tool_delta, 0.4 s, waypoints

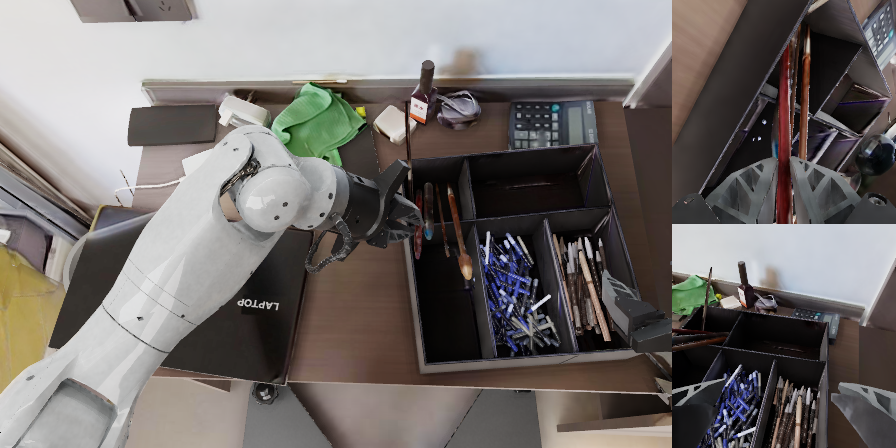R 300 607 174, -21 59 78, 97 1 25, 79. L 57 693 270, 68 73 6, 58 -58 57, 7. Camera 843, -7 93 37, 100 7 0

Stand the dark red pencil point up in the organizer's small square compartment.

L502497504500500500493
